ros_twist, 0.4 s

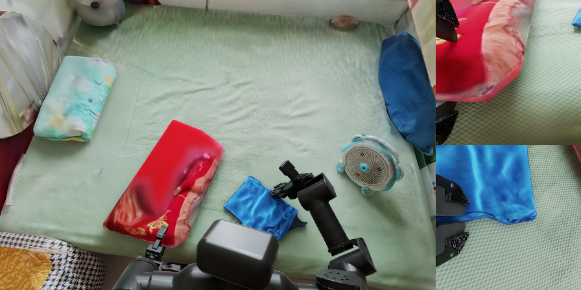R 447 -198 36, 12 45 -88, 79 -58 -19, 10. L 213 270 28, 72 -13 -68, -67 12 -73, 73. Camera 27 52 1344, 44 2 -90, 9 -100 2

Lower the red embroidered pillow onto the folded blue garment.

right_twist: {linear: {x: -0.005, y: 0.002, z: 0.004}, angular: {x: 0.00, y: 0.00, z: -0.12}}
right_gripper: {position: 0.000}
left_twist: {linear: {x: 0.000, y: 0.003, z: 0.028}, angular: {x: -0.05, y: 0.05, z: -0.01}}
left_gripper: {position: 0.033}
